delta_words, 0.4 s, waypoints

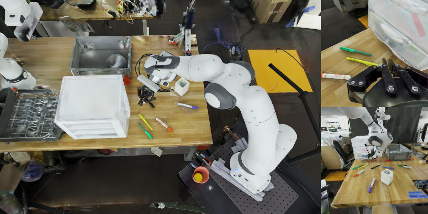R -108 1123 576, -50 67 -55, -78 -6 63, 11. Camera 1229, 1 90 44, 100 -1 0

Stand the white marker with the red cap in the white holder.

R right 52 down 6 near 25 tipaway 3 ccw 40 tipleft 5 open 28
